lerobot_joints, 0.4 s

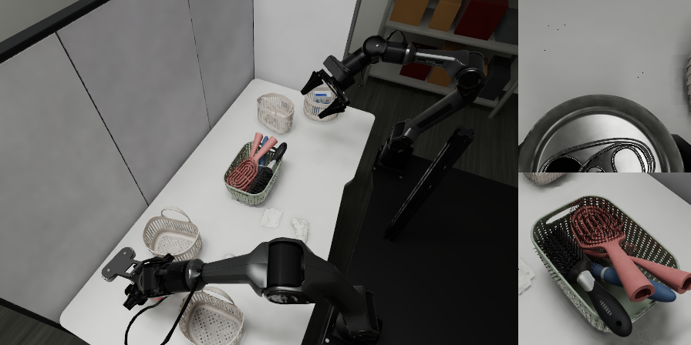R joints 3 65 -55 49 49 -74, 288 -185 292, 59 59 -56, 75 -65 11, 100. L joints 22 122 -93 -25 41 44, 507 434 112, 51 -8 -86, -15 -99 0, 54. Camera 137 558 897, 25 -56 -79, -91 -41 0
{"right_j1.pos": 3.3, "right_j2.pos": 64.6, "right_j3.pos": -55.4, "right_j4.pos": 49.2, "right_j5.pos": 48.7, "right_j6.pos": -73.7, "right_grip.pos": 100, "left_j1.pos": 22.1, "left_j2.pos": 121.7, "left_j3.pos": -93.3, "left_j4.pos": -24.6, "left_j5.pos": 40.5, "left_j6.pos": 44.1, "left_grip.pos": 54}

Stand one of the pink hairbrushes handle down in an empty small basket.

{"right_j1.pos": 3.3, "right_j2.pos": 64.6, "right_j3.pos": -55.4, "right_j4.pos": 49.2, "right_j5.pos": 48.7, "right_j6.pos": -73.7, "right_grip.pos": 100, "left_j1.pos": 22.5, "left_j2.pos": 120.4, "left_j3.pos": -92.8, "left_j4.pos": -24.4, "left_j5.pos": 41.3, "left_j6.pos": 44.1, "left_grip.pos": 79}
